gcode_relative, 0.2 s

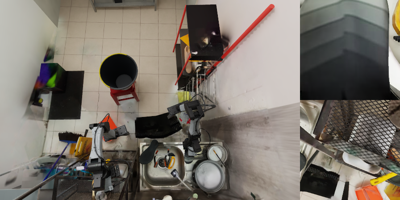R 280 -355 309, 47 1 -89, 0 -100 -1, 98. L 356 240 15, 46 -19 -87, -39 -92 0, 72. Camera 119 -26 1382, -20 8 -98, 37 93 0

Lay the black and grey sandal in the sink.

T2 G91 G1 X0.0 Y0.0 Z0.0 A0.0 B0.0 C0.0 S66.3
